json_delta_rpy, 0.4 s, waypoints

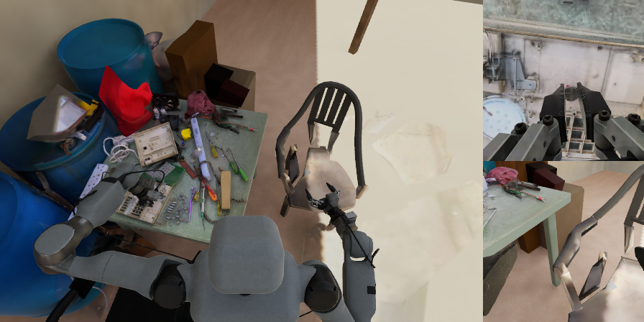R 420 -313 181, 92 30 -27, 31 -95 2, 100. L 389 467 27, 0 0 -100, -100 9 0, 11. Camera -97 -3 1207, 53 2 -85, 1 -100 -1

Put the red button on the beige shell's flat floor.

{"left": {"position": {"x": -0.2, "y": 0.4, "z": -9.2}, "grip": 0.00}}
